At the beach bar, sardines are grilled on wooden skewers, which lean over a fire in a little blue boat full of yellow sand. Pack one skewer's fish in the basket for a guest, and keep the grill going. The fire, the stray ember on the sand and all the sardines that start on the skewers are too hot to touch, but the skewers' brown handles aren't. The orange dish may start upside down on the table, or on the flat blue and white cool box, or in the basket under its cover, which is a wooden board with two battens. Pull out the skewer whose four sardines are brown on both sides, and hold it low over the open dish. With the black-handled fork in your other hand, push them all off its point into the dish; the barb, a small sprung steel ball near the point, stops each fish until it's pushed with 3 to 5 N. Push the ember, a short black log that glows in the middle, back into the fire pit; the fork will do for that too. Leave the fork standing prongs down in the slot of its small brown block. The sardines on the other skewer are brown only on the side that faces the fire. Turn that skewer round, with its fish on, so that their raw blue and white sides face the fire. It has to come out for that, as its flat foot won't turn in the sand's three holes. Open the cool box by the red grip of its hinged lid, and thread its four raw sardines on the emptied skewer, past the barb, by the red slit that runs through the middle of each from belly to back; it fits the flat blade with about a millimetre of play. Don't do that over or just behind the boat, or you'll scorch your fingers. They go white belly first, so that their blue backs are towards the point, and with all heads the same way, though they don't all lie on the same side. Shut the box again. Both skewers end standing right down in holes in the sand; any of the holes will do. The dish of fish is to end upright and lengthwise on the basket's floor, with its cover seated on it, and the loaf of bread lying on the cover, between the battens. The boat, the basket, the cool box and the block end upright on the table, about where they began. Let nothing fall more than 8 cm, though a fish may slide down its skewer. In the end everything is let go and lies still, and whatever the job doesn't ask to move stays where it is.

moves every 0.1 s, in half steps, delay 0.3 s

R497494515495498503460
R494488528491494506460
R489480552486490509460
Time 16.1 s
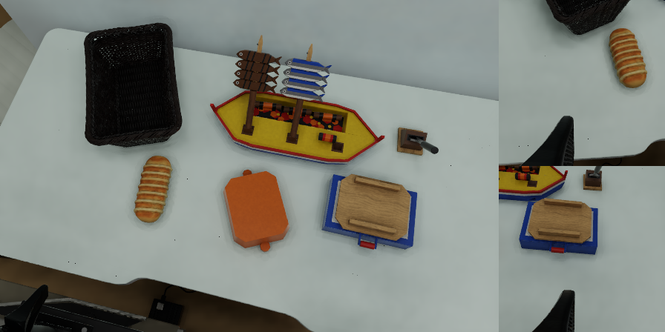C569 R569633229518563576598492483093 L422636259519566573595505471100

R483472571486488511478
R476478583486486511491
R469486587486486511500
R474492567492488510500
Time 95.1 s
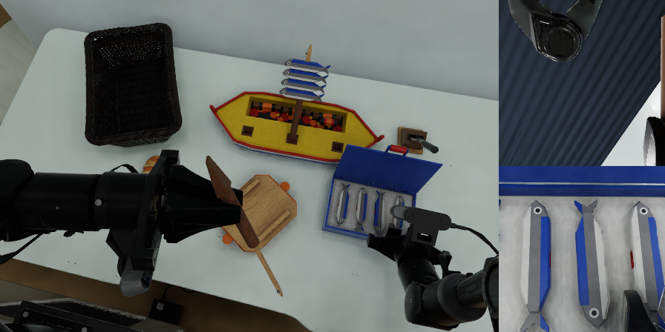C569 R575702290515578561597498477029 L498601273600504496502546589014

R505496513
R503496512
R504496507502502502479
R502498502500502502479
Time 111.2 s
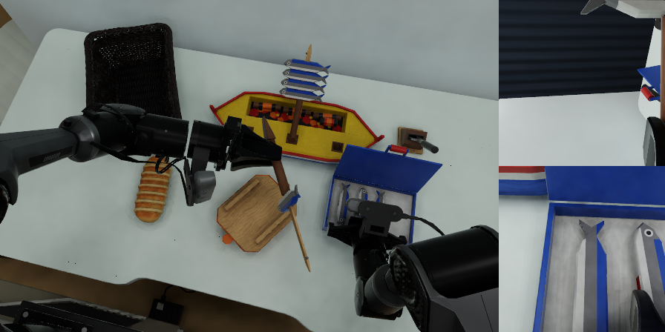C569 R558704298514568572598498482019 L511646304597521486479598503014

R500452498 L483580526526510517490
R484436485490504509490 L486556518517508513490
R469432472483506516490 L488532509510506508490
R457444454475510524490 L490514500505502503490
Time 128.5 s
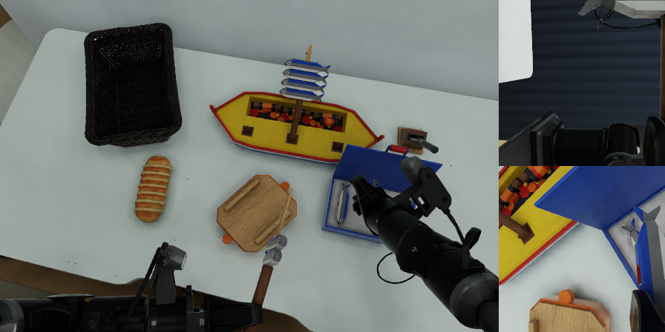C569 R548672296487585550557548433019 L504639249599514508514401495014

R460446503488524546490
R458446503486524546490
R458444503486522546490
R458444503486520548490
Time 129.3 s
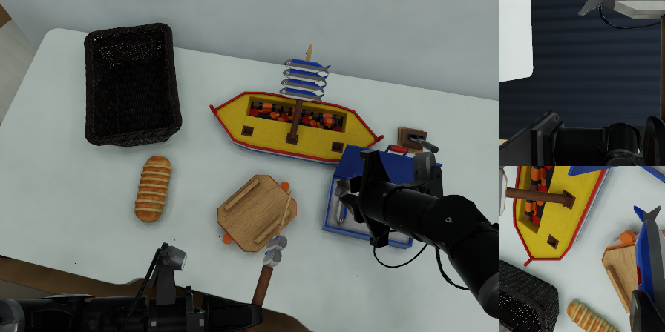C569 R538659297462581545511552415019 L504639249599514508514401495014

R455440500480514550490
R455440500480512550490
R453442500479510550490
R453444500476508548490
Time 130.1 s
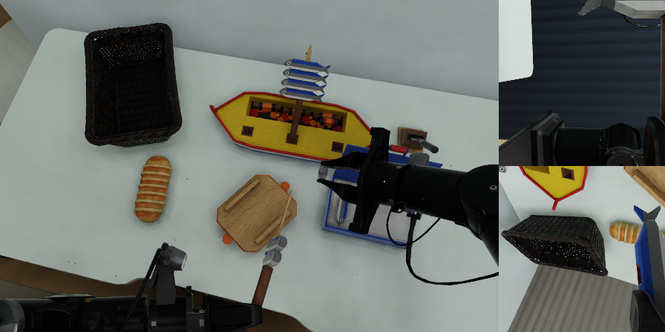C569 R526643298432564537474527407019 L504639249599514508514401495014

R468460493483498533490
R469462491484498530490
R472466492486498528490
R477472487490498521490
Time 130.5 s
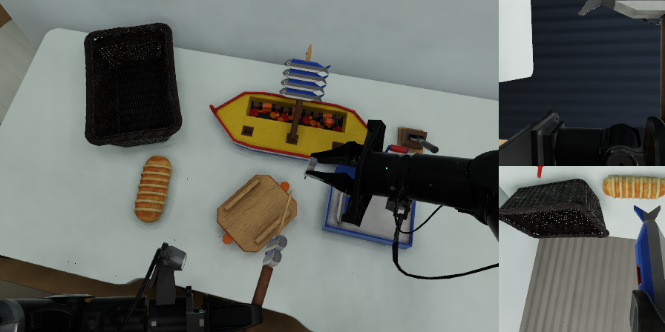C569 R522638298423554532469512406019 L504639249599514508514401494014

R480478482493496514490
R481482480496496511490
R482484475496498511490
R479482472496496509490
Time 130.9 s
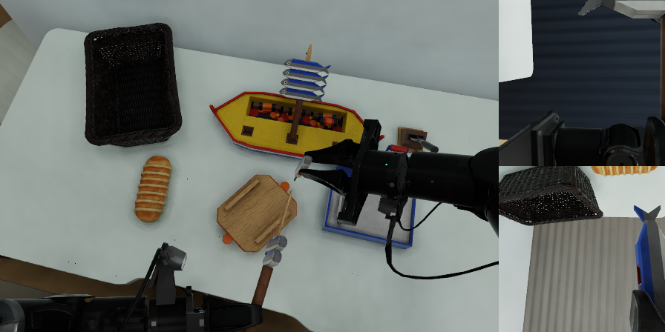C569 R520636298419550530468506405019 L504639249599514508514401494014

R479480472498496509490
R481480480500496508490
R484482483500496508490
R485482487500496508490
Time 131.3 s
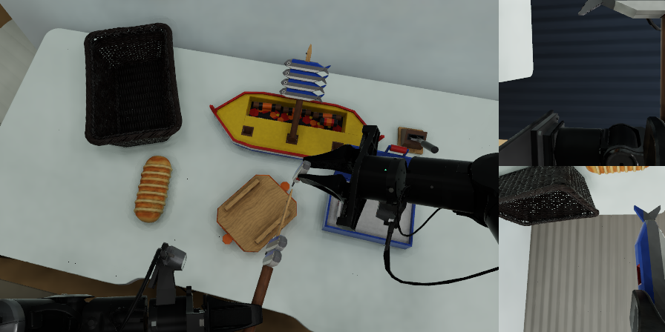C569 R519636296419550530468504405019 L504639249599514508514401494014

R485482487499496506490
R485480489499496506490
R485480489499496506490
R485484489499496506490
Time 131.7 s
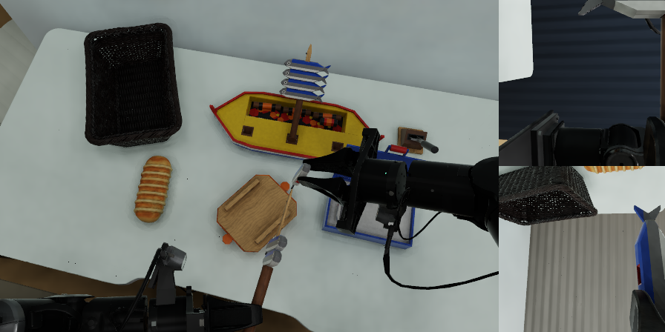C569 R519636295418549530467503406019 L504639249599514508514401494014

R490488492
R495494497
hold
hold
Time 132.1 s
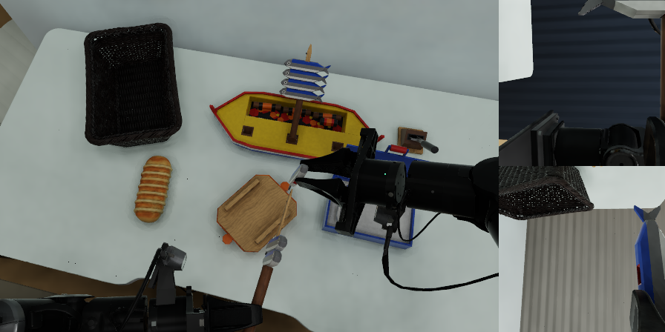C569 R517634294417547529469503405019 L504639249599514508514401494014

hold
R499502496
R498502490
R496502484
R495502485
R495502487
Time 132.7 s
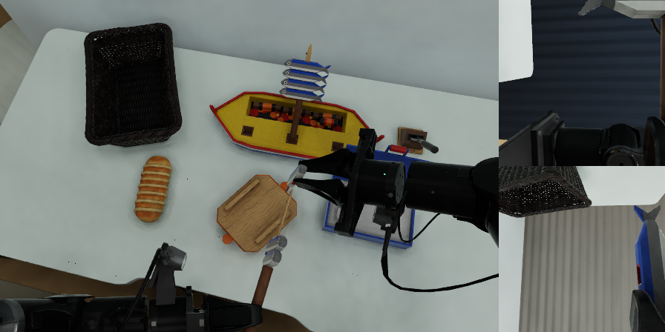C569 R517634293416547528469502405019 L504639249599514508514401494014

R499502494
hold
R502504502
R502504502
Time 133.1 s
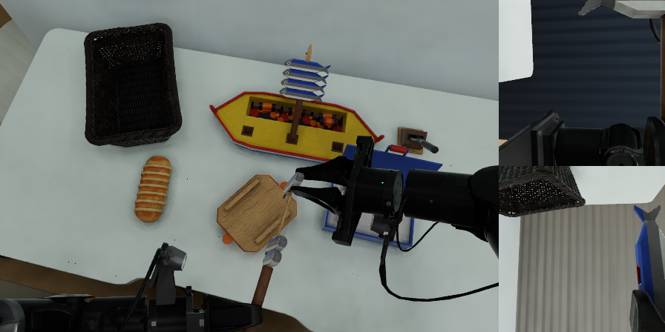C569 R516634290416547527470501405019 L504639249599514508514401494014

R503504503
R503502503
R503502503
hold
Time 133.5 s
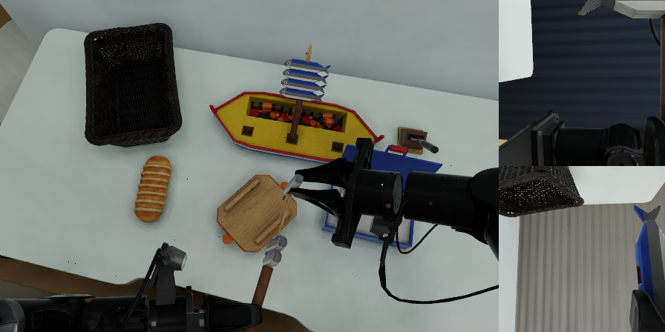C569 R516634290416547528470501405019 L504639249599514508514401494014

hold
hold
hold
R496500491
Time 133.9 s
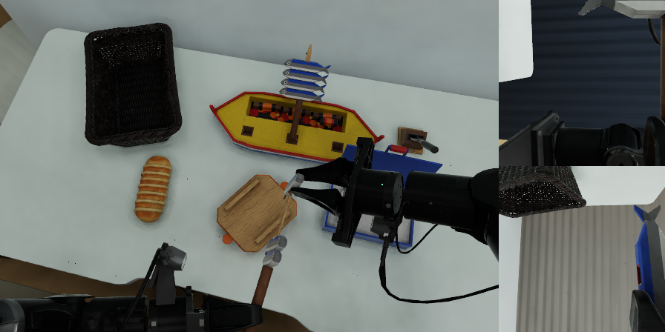C569 R516634290416547528469502405019 L504639249599514508514401494014

R494502483
R489502470
R488502466
R489500468
R491500477
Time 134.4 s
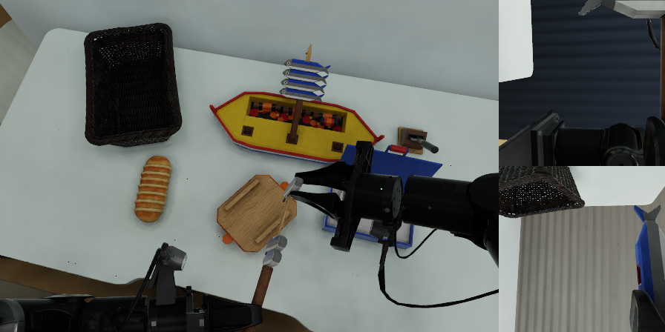C569 R516634288416547528469502405019 L504640248599514508515401495013

R488500474
R485500471497494503490 L501498504
R482502467497494503490 L501498504
R479502464497492503490 L501498504
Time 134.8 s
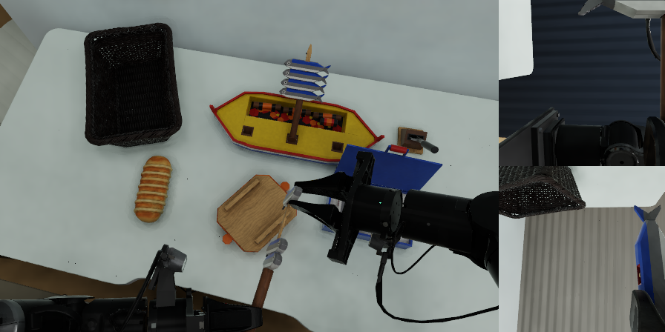C569 R516634285418548532466505406019 L504640248599514507514401494014

R479502460495490503490 L501498506
R481500463495492503490 L501498504
R485500471497492503490 L501498504
R486500476497494503490 L501498504
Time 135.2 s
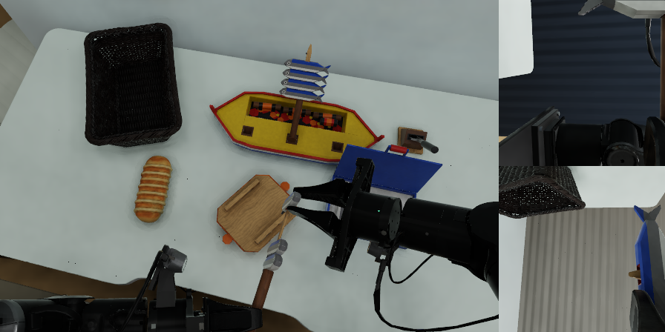C569 R515634283418548532466505406019 L504640247599514507515401494014

R488500484497494503490
R491500488497494503490
R496500491
R496500491
